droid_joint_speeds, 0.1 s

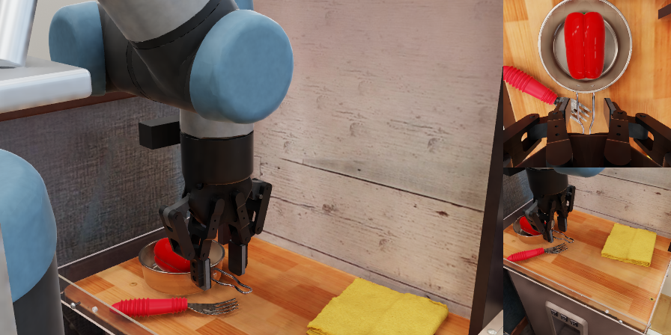R joints -186 -96 149 -144 -90 -91, 305 104 42, 0 0 -100, 100 -8 0, 40. Camera -105 -339 354, 68 66 -31, 69 -72 0

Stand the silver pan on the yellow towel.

[0.02, -0.01, -0.02, 0.05, -0.02, -0.02, 1.00]
